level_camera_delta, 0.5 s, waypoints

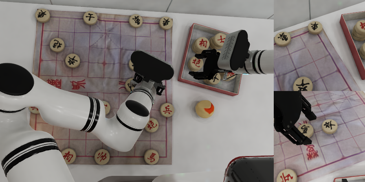R 275 777 220, -47 86 19, 35 -1 94, 53. L 129 777 169, 22 89 41, 88 0 -47, 57. Camera 870, 11 98 17, 99 -11 0

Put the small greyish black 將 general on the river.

R678525543498507500499 L679528496496531503501
